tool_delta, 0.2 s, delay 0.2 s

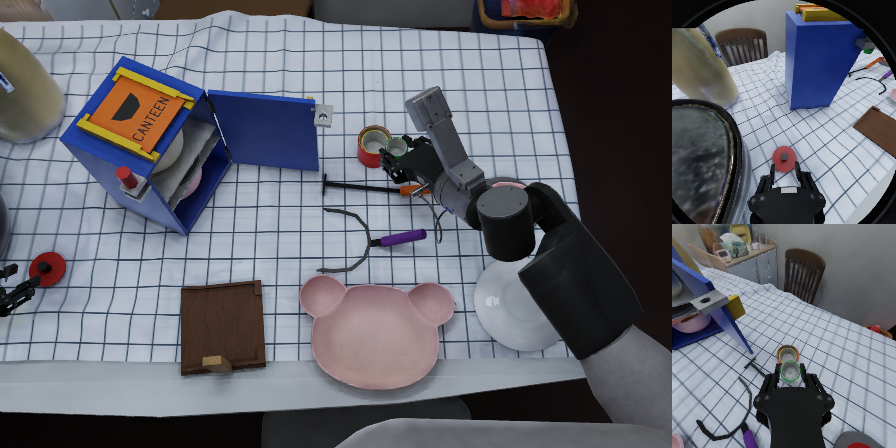R 96 754 427, -42 58 70, 86 -1 51, 36. L -480 804 233, 35 70 62, 87 0 -49, 37. Camera 856, 0 93 37, 100 0 0

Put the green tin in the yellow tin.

R506499509500500500494 L500500500500500500499
